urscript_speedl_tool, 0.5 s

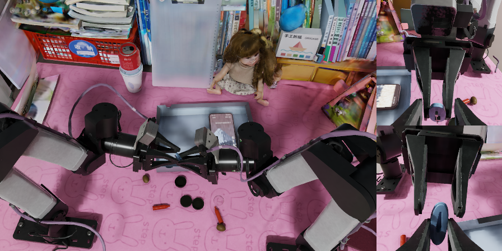R -15 698 394, -98 18 11, 12 4 99, 15. L -36 680 398, 98 13 -16, -14 -12 -98, 29. Camera 834, 0 81 58, 100 0 0

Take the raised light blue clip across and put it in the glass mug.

speedl(in_tool([-0.002, -0.001, 0.000, 0.00, 0.00, 0.00]), a=5) # right
rq_move(254) # right
speedl(in_tool([-0.004, 0.005, 0.001, -0.03, -0.01, -0.05]), a=5) # left
rq_move(247) # left
